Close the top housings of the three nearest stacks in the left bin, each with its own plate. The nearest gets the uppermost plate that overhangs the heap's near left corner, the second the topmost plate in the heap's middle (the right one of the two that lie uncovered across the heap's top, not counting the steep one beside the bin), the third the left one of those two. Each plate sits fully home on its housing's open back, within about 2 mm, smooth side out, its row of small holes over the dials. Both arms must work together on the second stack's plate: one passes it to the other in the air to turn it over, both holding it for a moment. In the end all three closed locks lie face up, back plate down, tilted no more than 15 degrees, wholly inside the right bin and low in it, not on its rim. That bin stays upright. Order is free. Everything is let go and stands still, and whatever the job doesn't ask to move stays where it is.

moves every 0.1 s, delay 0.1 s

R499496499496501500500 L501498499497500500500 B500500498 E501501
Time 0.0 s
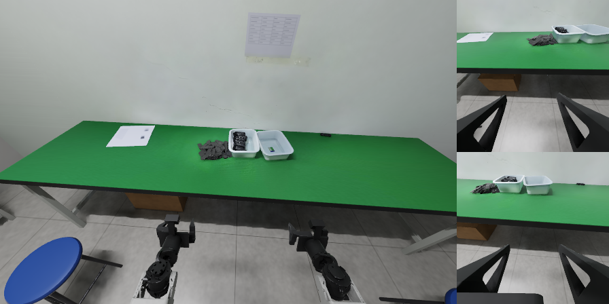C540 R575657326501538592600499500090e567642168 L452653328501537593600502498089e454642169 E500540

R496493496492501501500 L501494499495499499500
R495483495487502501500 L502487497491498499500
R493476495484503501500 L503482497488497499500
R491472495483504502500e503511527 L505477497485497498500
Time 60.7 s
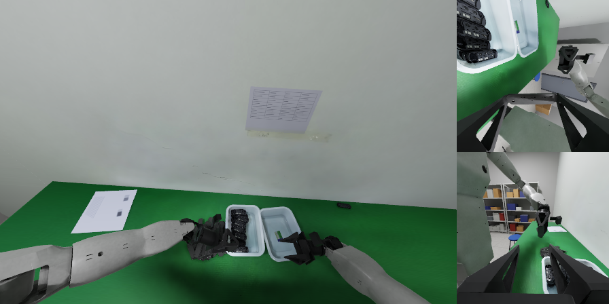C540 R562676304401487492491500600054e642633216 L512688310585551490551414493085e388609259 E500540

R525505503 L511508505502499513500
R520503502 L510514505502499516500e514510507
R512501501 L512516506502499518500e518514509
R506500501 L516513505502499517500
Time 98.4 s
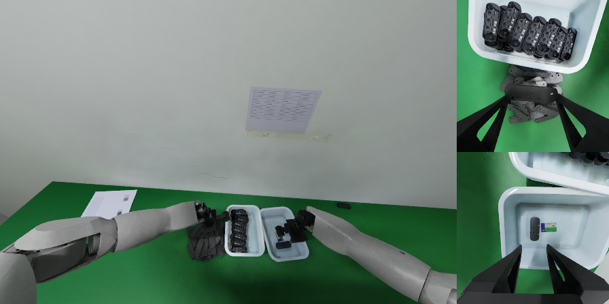C540 R583714331487599498486500599045e643619246 L488714341530595508514504401084e401606277 E500540

L517494503506519502500e510508501
L518495506506518502500
L516504493502519504500
L516501498503520505500e515506506
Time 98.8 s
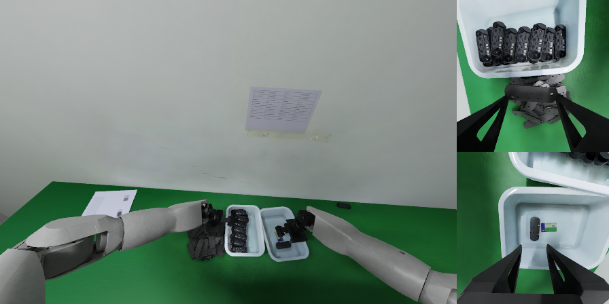C540 R583714331487599498486500599045e643619246 L494714341528596507487511401084e405607279 E500540

L517496504504520505500e515509503
L518496506505518504500
L516504494502519505500
L516501498502520505500e517507505
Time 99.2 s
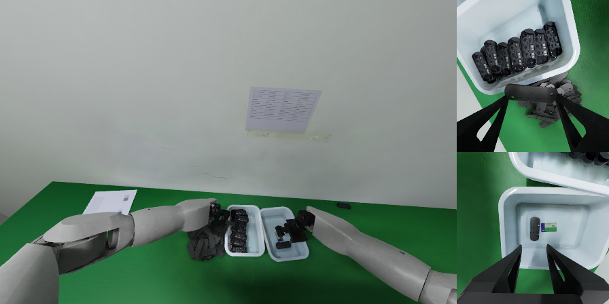C540 R583714331487599498486500599045e643619246 L499714341522597505460514409084e410608282 E500540

L516498502502519505500e518510502
L518496505502518504500
L515503494499519506500
L516499499499519506500e521507505
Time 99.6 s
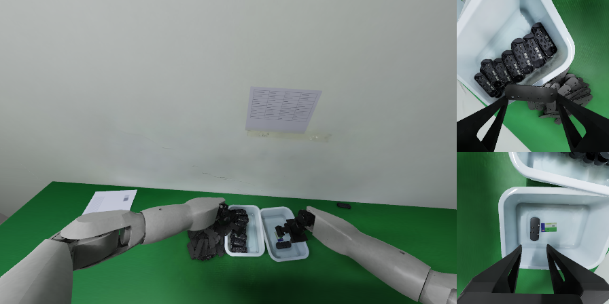C540 R583714331487599498486500599045e643619246 L504714341516599501436511424084e416610285 E500540

L517495505500519505500e521510502
L519496504500519504500
L515504492498520506500
L515500497499520506500e522507503
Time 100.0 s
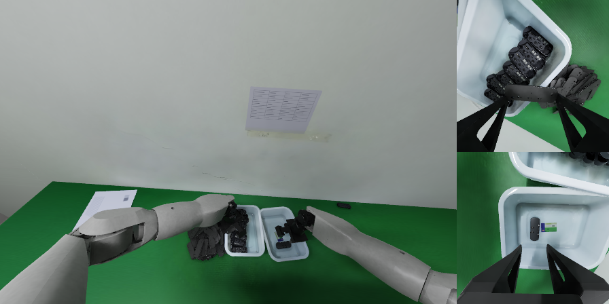C540 R583714331487599498486500599045e643619246 L509714342508600498417505444084e424612288 E500540

L517496502500519505500e522510501
L518494504499518503500
L516500495497519504500
L515496499497520504500e521505503
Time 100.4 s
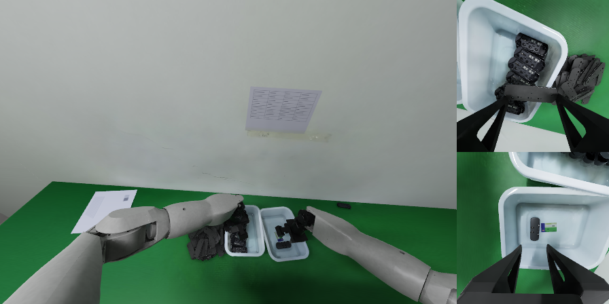C540 R583714331487599498486500599045e643619246 L514713341500600495405498469084e431614290 E500540

L516493503498520503500e521507501
L518494503498519502500
L515499496497519504500
L514499499498517504500
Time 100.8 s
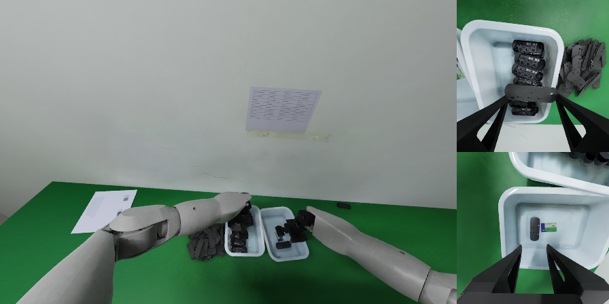C540 R583714331487599498486500599045e643619246 L518712342493599492400493496084e439615291 E500540

L513501501499515503500e519507498
L508503504500509501500e514511493
L504508499499503500500
L499515490498502501500
